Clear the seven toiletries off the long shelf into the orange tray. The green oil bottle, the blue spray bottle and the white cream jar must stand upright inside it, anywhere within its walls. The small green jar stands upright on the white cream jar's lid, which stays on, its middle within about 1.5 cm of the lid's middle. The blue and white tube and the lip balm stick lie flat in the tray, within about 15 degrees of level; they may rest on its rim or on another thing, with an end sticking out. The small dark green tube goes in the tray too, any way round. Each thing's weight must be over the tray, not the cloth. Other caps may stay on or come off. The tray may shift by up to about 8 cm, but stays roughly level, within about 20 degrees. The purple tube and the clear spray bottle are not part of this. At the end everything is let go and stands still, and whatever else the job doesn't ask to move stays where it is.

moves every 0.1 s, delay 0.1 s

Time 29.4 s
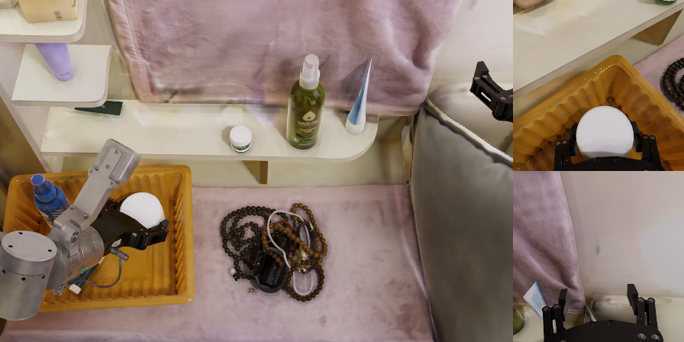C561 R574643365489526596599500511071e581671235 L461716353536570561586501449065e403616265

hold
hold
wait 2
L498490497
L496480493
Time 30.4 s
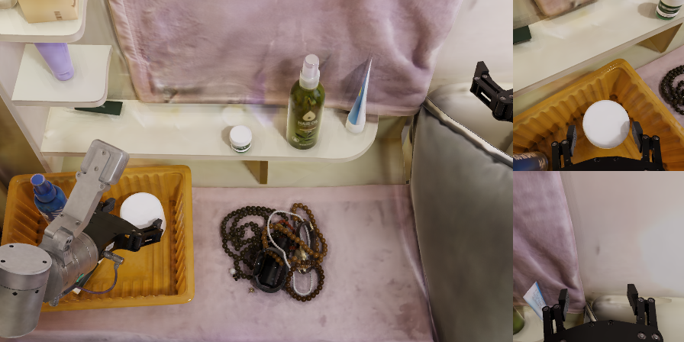C561 R574643365489526596599500511071e581671235 L458707351527567569592503460070e399613260

L496482508507483499500
L496483513508483499500
L494484517508483500460e508515506
L494485518508483500460e510516508
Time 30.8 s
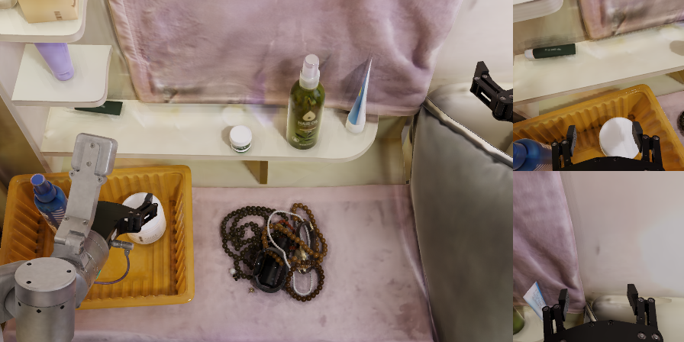C561 R574643365489526596599500511071e581671235 L455699355508559581599506486065e400615260

L492486519508483499471
L491487520508483499490
L491487520508483499500
L492487518508482499500
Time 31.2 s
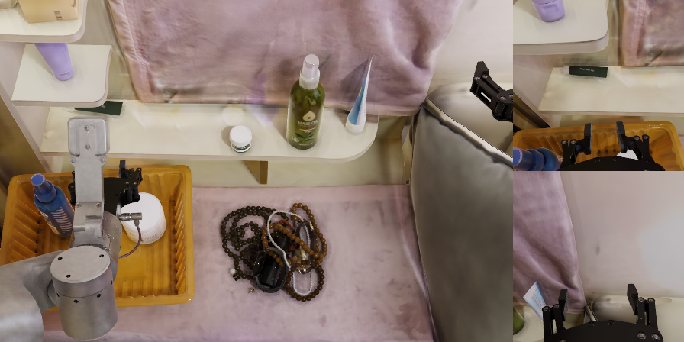C561 R574643365489526596599500511071e581671235 L450693363487549586599506512031e405621265

L493489515508482500500
L495490513508483500500
L497493511507484499500
L498495509507485499500e524519511
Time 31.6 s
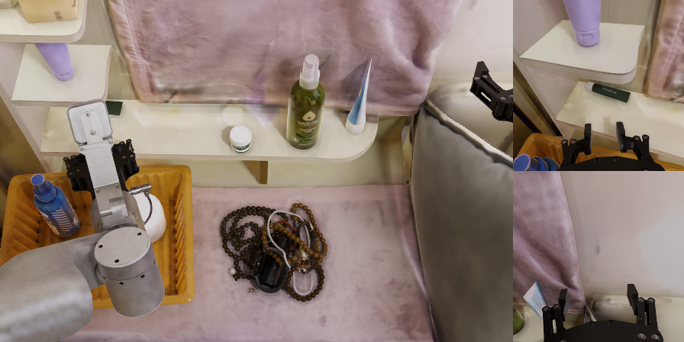C561 R574643365489526596599500511071e581671235 L447689368464539585593503537031e413626272

L500498506505490500500e518516506
L500503503502493500500
L499501503501497500500
hold
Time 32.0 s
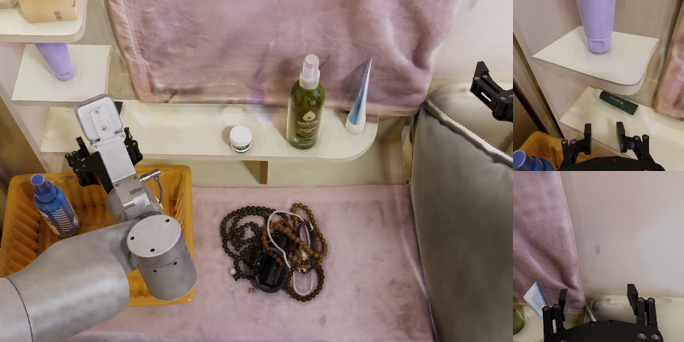C561 R574643365489526596599500511071e581671235 L446688370453534582587501549031e420631275

hold
hold
hold
L495501507
L491502514
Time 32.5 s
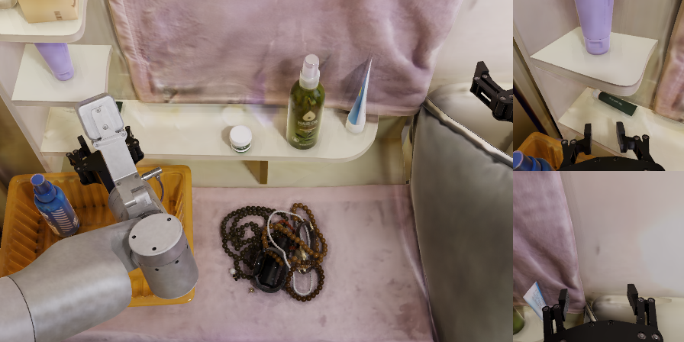C561 R574643365489526596599500511071e581671235 L446688371454534582587500549031e420631275

L488503521
L488503526
L486502528
L486502527
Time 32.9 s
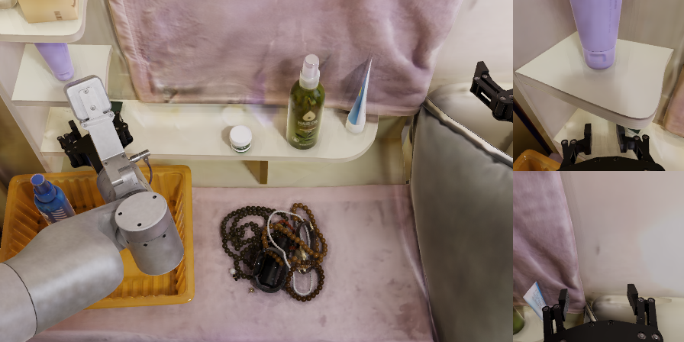C561 R574643365489526596599500511071e581671235 L441690380454534582587500549031e422632276

L487504525
L489506523
L493508514e510509501
L497510505e508510499
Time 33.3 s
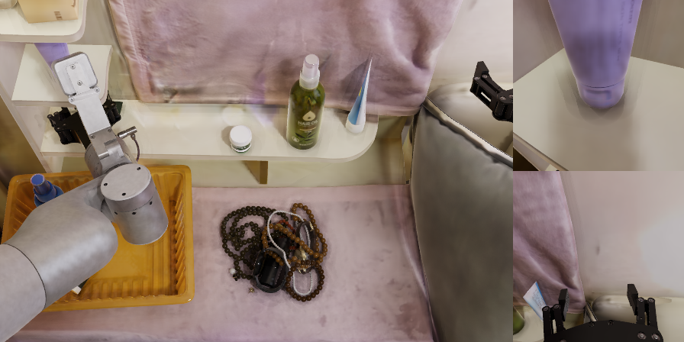C561 R574643365489526596599500511071e581671235 L436692389453534582587500549031e426633278

L500508500
L501502500
hold
hold
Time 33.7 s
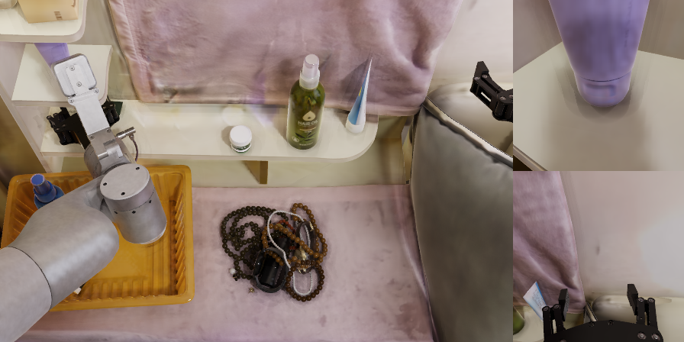C561 R574643365489526596599500511071e581671235 L435694390453534582587500550031e427635278

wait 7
L501502500
L501504500
L500504500
L499503500
L499503499
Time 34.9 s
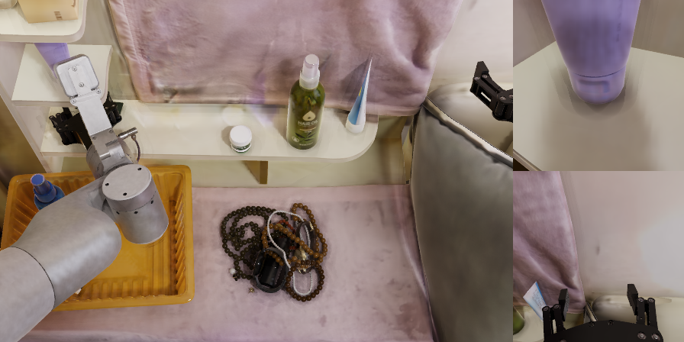C561 R574643365489526596599500511071e581671235 L436694390454534582587500549030e428635278

L501503492
L504503485
L505504484
L505504486
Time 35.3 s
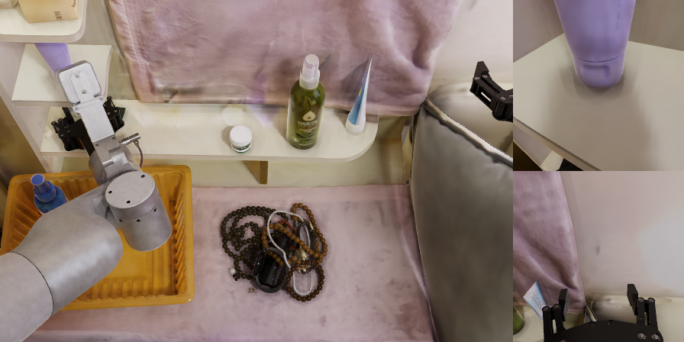C561 R574643365489526596599500511071e581671235 L437694387453534582587500550030e427635277

L504505488
L503505491
L503506492
L503506492
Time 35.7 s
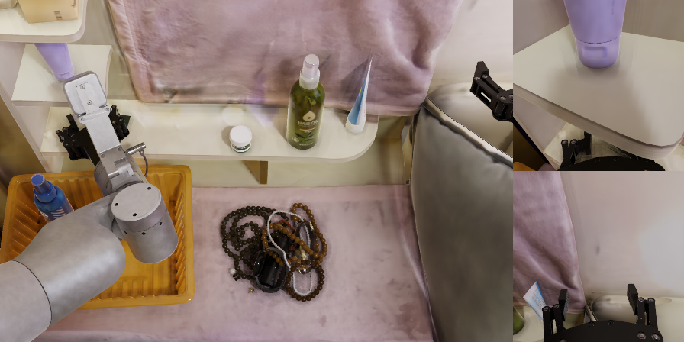C561 R574643365489526596599500511071e581671235 L439694384453533582587500549030e426635276

L503507491
L503507490
L503506492
L501506494
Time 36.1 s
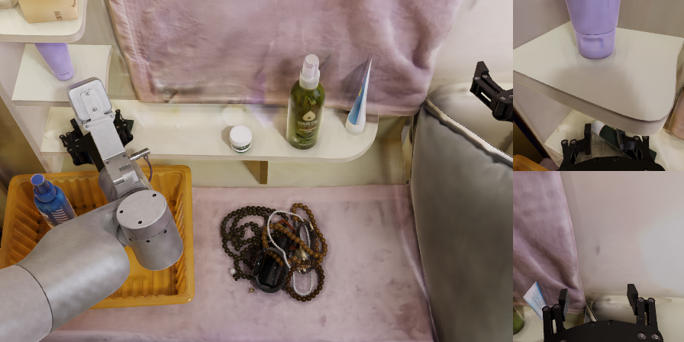C561 R574643365489526596599500511071e581671235 L441694382453533582587499550030e425636276

L500506496
L499506496
L499506496
L500500500500500500500
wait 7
L502495494
L504490489
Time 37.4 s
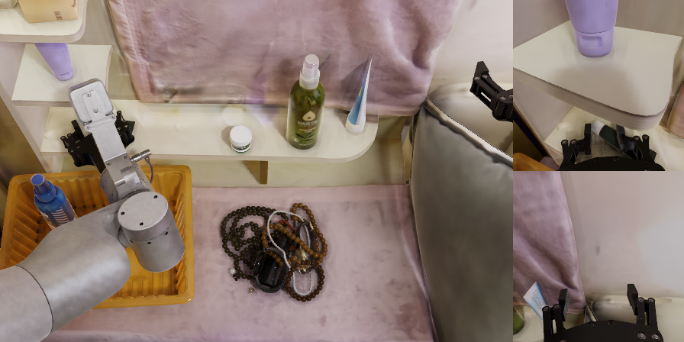C561 R574643365489526596599500511071e581671235 L441694381453533582587499550030e425635276

L508485487498498500500
L511483487498496499500
L518486492497492496500
L522492496496488495500
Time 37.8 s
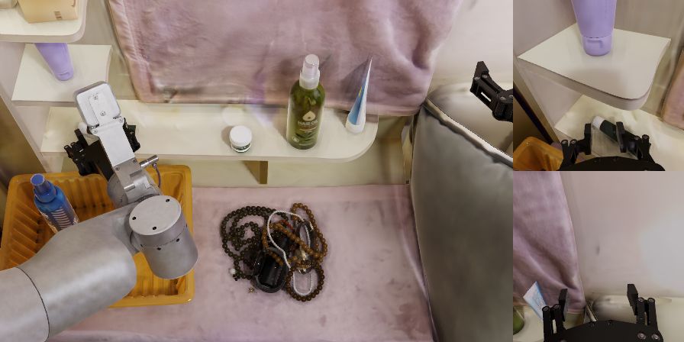C561 R574643365489526596599500511071e581671235 L444691375449537578584501554030e425632278

L525493499496486494524
L520481504497485499524e561434543
L520478507498486499516e556456526
L521483507499489498500
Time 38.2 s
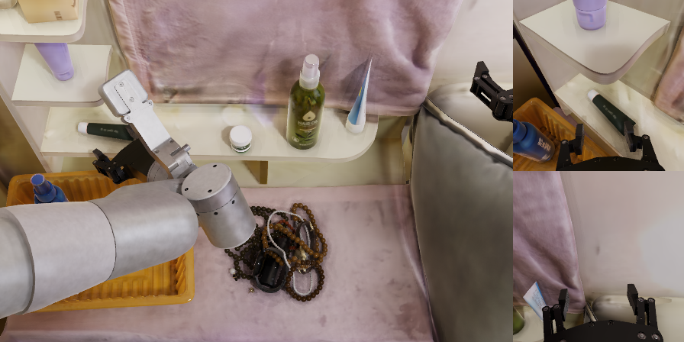C561 R574643365489526596599500511071e581671235 L453692372438550561571500571052e442616291

L514492502498492498500
L511493503499495499500
L505495503
L502496503
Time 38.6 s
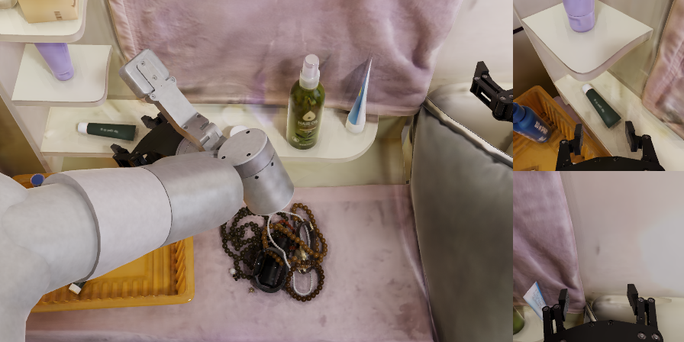C561 R574643365489526596599500511071e581671235 L459690372434553553563501578053e454611294

L499497501
L499497501
L500498501
hold
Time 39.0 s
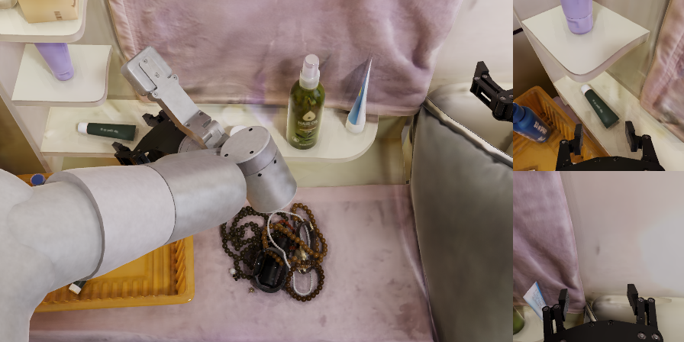C561 R574643365489526596599500511071e581671235 L459689372434553553563501578053e455610294

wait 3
L495504503
L490509506500499500500
L486513507
L486514508500498500500e493524495
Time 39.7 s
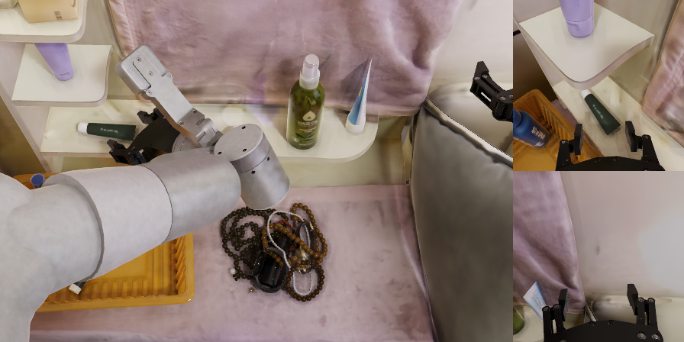C561 R574643365489526596599500511071e581671235 L456690374433552553562500578053e455612294

L486514509e492526494
L484518506498498498500
L491510504
L492507504
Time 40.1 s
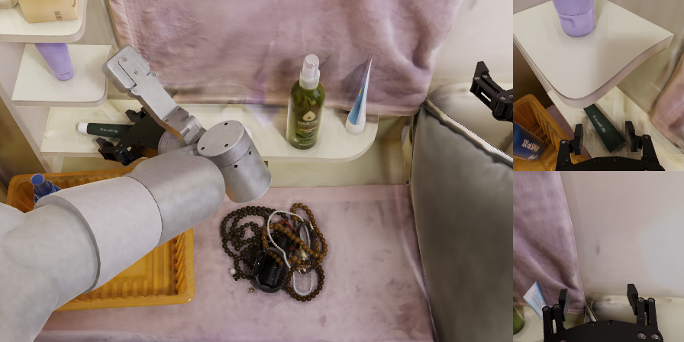C561 R574643365489526596599500511071e581671235 L451695378433552552561500579053e453620292

L493508506
L495507503e498513496
L500503500500500500460e497510497
L500505497499499499460
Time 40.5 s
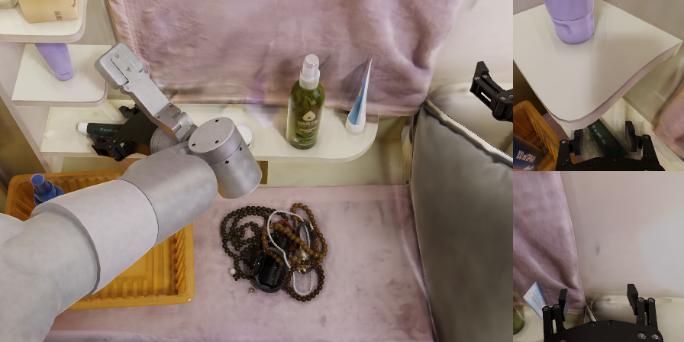C561 R574643365489526596599500511071e581671235 L449696380433552552561500579048e453622291

L500502499500500500460
L500501499500500500477
L501502499500500500486
L500501499500500500486
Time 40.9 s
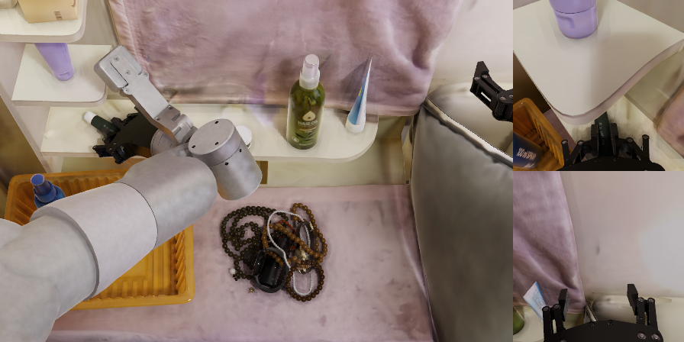C561 R574643365489526596599500511071e581671235 L449697380432552552561500579015e452623291

L500501499500500500486
L500495499
L500489500
L500485501
L499484502
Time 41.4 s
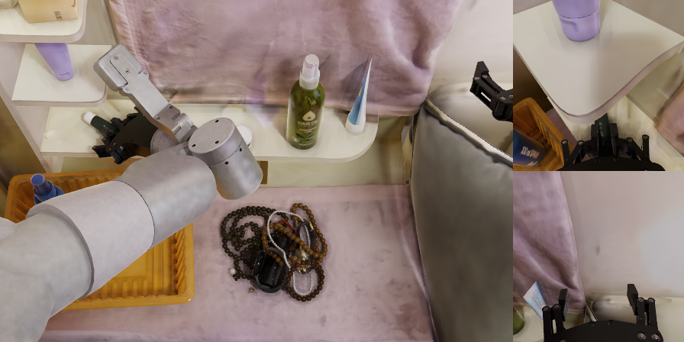C561 R574643365489526596599500511071e581671235 L449695379432553552561500579015e451622291

L499489502
L499494503
L500497502
L500498501
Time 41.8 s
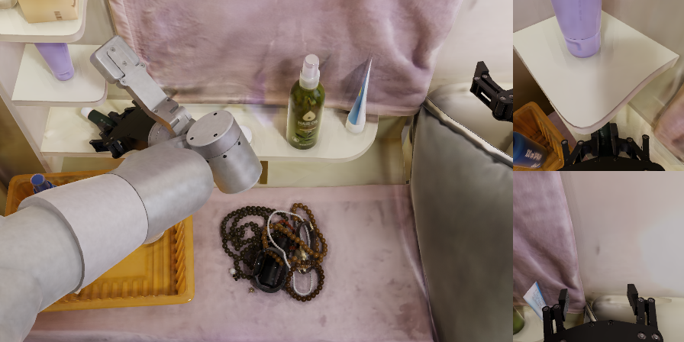C561 R574643365489526596599500511071e581671235 L449692379432553552561500579015e450620292

L501498501
L500498501
L500498502
L500498501
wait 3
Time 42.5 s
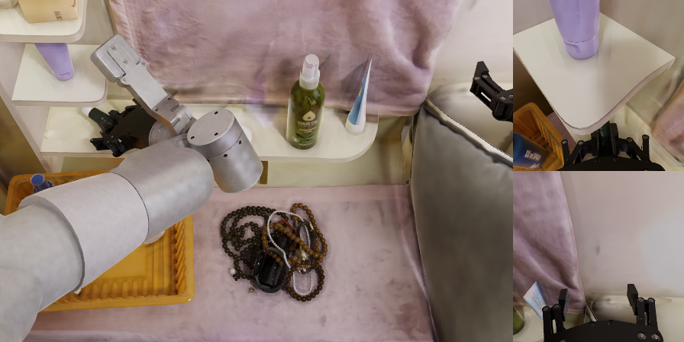C561 R574643365489526596599500511071e581671235 L449692379433552552561500579015e450620292

hold
L502497492
L504494485499501500490
L506495473497508498490
L504495465497513498490
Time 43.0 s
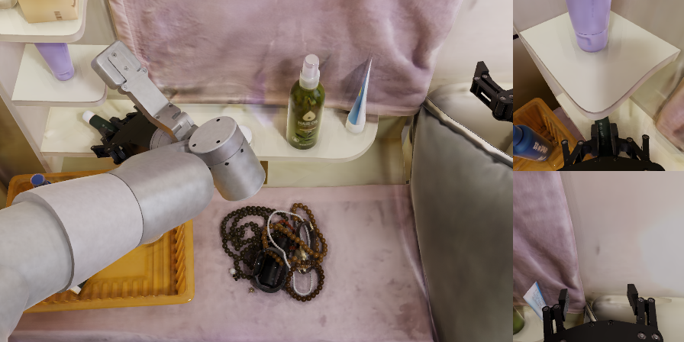C561 R574643365489526596599500511071e581671235 L450691375434553553563500578015e446616292

L499504454495516498490
L499510449495517497490
L497521448494517497490
L496527451494518497490
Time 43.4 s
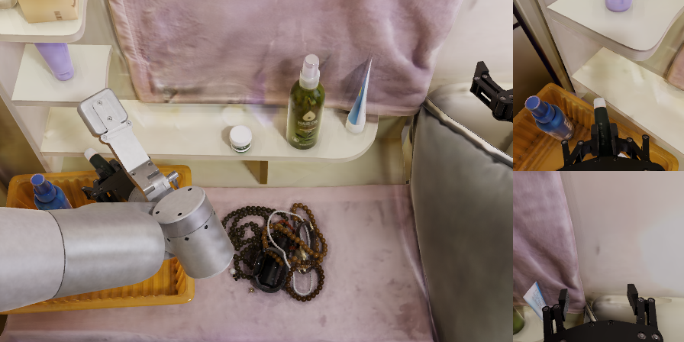C561 R574643365489526596599500511071e581671235 L451693357449559563579502562015e429608287

L495533458494518497490
L495537464494517497490
L498536473494516497490
L500533479494515498490
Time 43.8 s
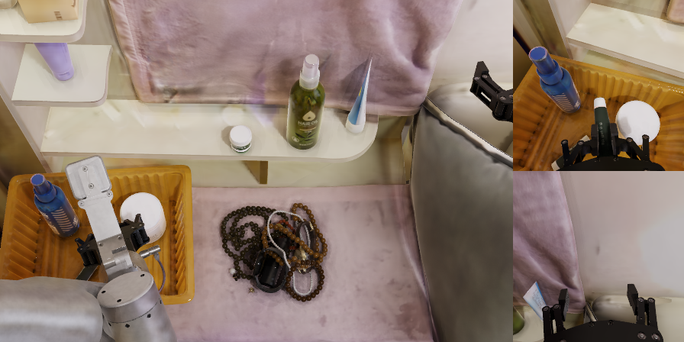C561 R574643365489526596599500511071e581671235 L450705343470565570592501539015e416609280

L501525488495513498490e481514482
L502520491496511498490e481515481
L500514495497506498490
L501511497498505499490
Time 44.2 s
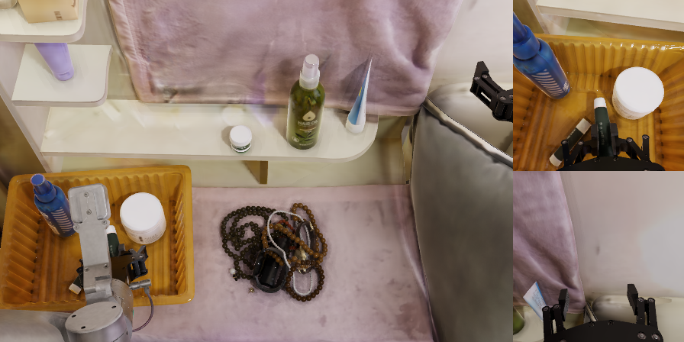C561 R574643365489526596599500511071e581671235 L451715338484570570598501522015e410613273

L501507500
L499506499e495511493
L500505499e495512492
L499505498
